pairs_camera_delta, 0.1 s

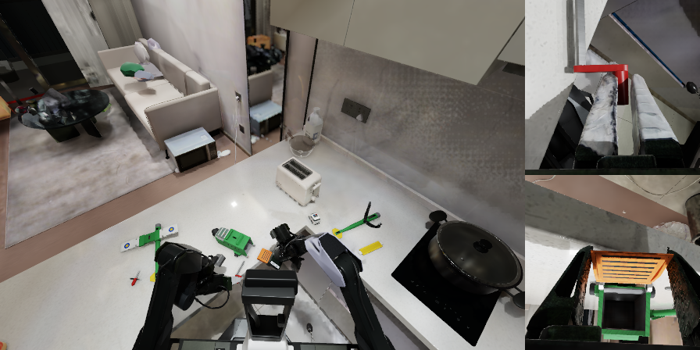R 35 362 962, -42 47 78, -43 65 -63, 53. L -101 420 886, 74 16 65, 67 -20 -72, 12. Camera 966, 0 -70 -72

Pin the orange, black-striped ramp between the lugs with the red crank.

R: position x=-21 y=-1 z=+5 rotation rx=+0.2 ry=-0.6 rz=-0.2 grip=-13 | L: position x=+0 y=+0 z=+0 rotation rx=-0.1 ry=-0.1 rz=+0.0 grip=-12
